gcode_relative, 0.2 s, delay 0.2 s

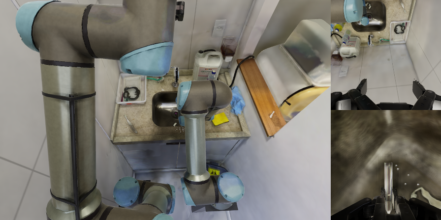R 557 -147 -138, 5 -27 -96, -62 75 -24, 15. L 367 68 789, 71 6 -71, 2 100 10, 88. Camera -123 48 1062, 55 -1 -84, -4 -100 -2

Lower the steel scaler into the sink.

T1 G91 G1 X0.0 Y-0.3 Z-6.5 A0.0 B0.0 C0.0 S0.2
